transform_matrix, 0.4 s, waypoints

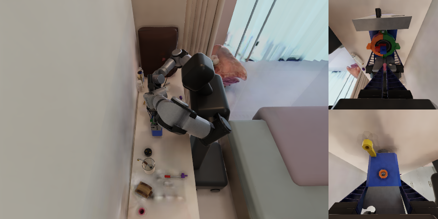R 291 -50 81, -2 70 -71, -100 -2 0, 76. L 294 -59 159, 2 -29 -96, 100 2 1, 11. Camera 231 654 1118, 1 -61 -79, -100 -1 0
right matrix: 0.012 -1.000 -0.017 0.291 -0.709 -0.020 0.705 -0.050 -0.705 0.003 -0.709 0.081; gripper: 0.076
left matrix: -0.014 1.000 0.018 0.294 0.956 0.018 -0.292 -0.059 -0.292 0.014 -0.956 0.159; gripper: 0.011

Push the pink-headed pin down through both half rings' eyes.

right gripper: 0.035
left matrix: -0.020 1.000 -0.001 0.290 0.958 0.019 -0.287 -0.055 -0.287 -0.006 -0.958 0.160; gripper: 0.000
